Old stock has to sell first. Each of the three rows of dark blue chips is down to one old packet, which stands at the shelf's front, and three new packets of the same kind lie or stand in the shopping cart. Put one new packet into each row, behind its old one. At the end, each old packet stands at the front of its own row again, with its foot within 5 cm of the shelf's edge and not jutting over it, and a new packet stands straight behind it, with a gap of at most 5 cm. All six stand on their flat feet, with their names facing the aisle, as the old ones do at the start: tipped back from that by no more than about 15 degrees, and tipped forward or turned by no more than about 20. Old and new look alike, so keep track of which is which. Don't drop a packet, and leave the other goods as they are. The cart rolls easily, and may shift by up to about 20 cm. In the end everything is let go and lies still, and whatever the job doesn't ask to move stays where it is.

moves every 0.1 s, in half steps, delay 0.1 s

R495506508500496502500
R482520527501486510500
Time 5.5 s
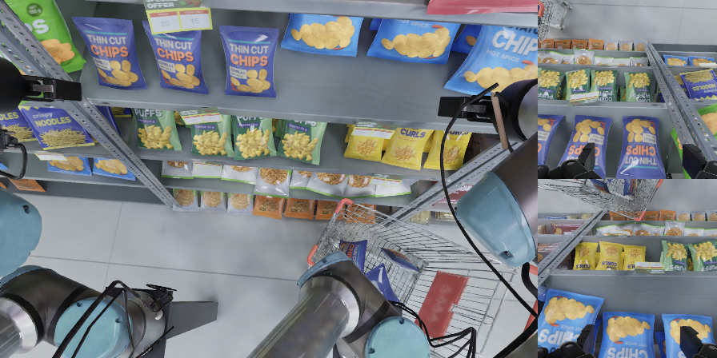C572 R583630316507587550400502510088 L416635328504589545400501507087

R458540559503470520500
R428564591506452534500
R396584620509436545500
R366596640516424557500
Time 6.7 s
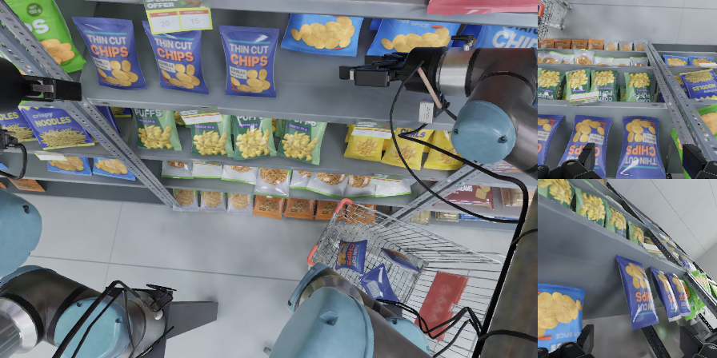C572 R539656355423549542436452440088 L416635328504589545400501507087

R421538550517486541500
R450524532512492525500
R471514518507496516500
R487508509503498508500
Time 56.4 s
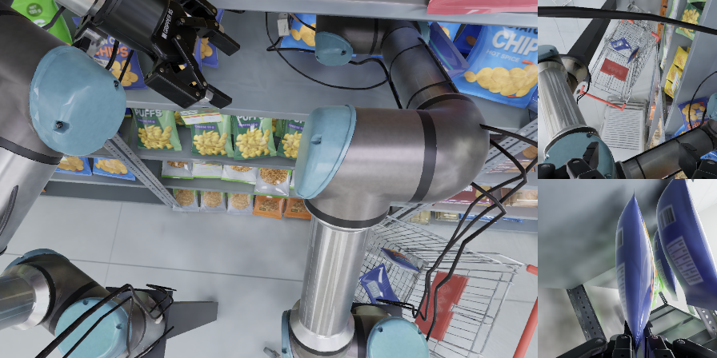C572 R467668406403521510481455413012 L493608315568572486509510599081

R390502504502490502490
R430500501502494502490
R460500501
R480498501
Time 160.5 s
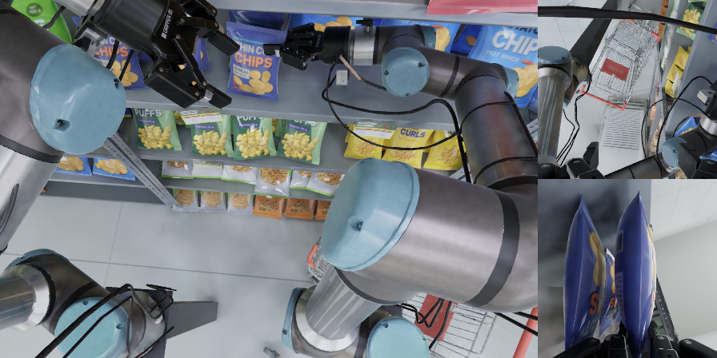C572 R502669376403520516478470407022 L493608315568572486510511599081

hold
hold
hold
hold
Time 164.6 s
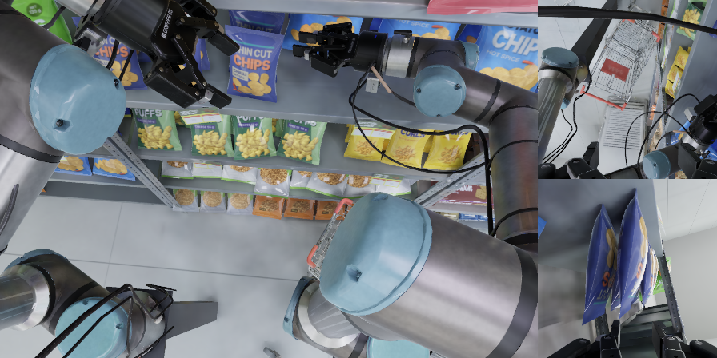C572 R520660369407520532464477410037 L493608315568572485510511599081

R606458350447548520500
R566474391463534517500
R537488433477522512500
R518494465488512507500
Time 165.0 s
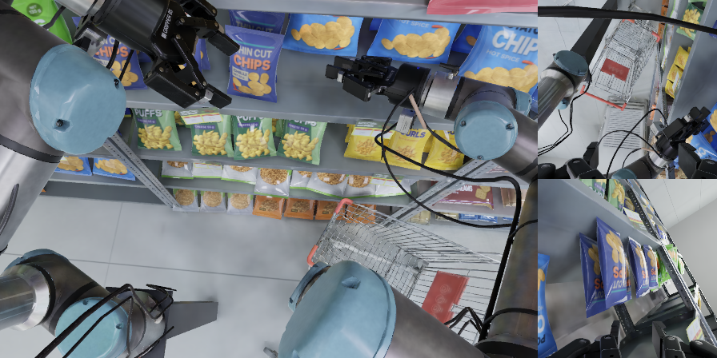C572 R534654352413522545450456425037 L493608315568572485510511599081

R509498483494506502500
R503500492
hold
hold
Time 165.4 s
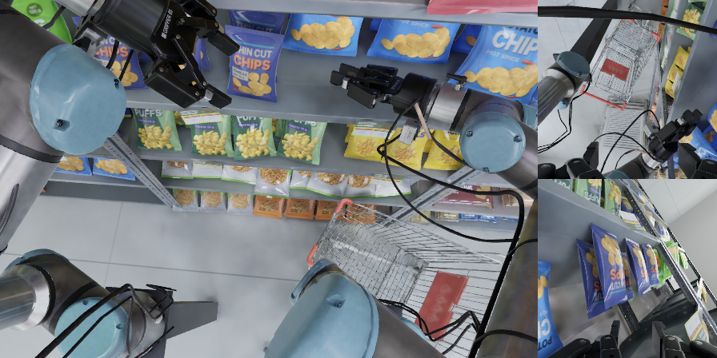C572 R535654348415522548448452429037 L493608315568572485510511599081

hold
hold
hold
hold
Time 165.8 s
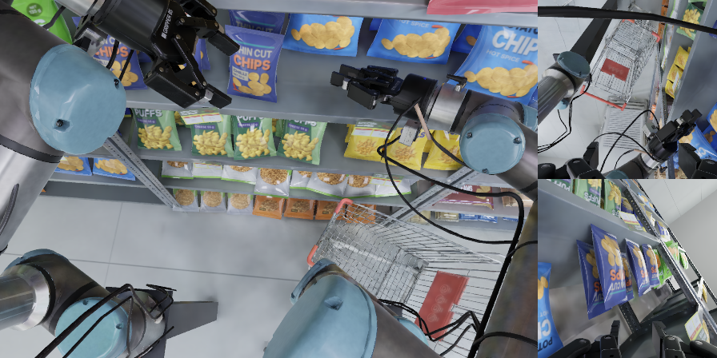C572 R535654348415522548448452429037 L493608315568572485510511599081

hold
hold
hold
hold
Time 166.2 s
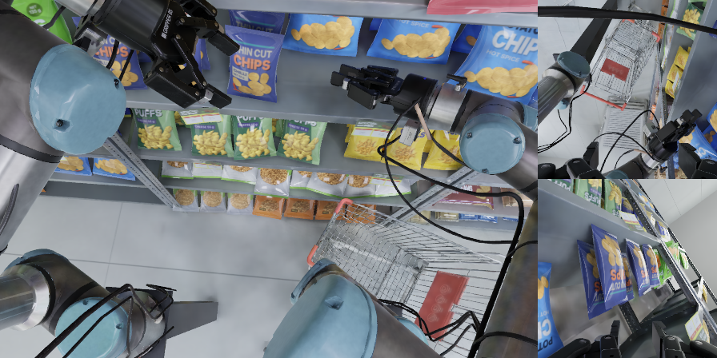C572 R535654348415522548448452429037 L493608315568572485510511599081

hold
hold
hold
hold
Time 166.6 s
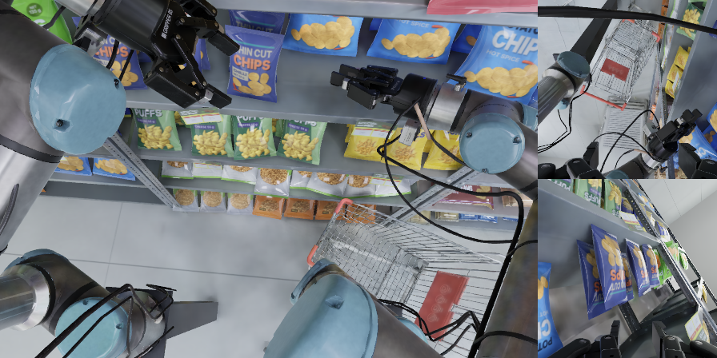C572 R535654348415522548448452429037 L493608315568572485510511599081

hold
hold
hold
hold
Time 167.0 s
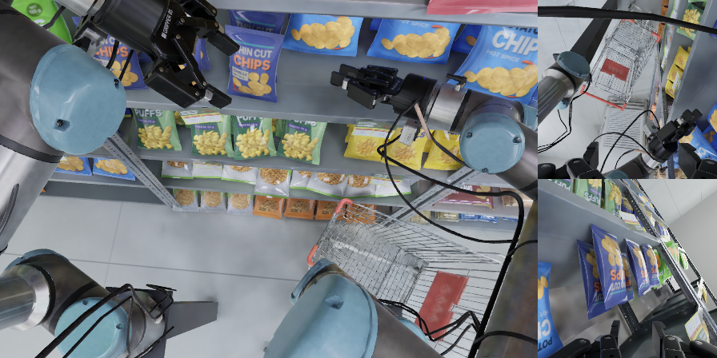C572 R535654348415522548448452429037 L493608315568572485510511599081

done
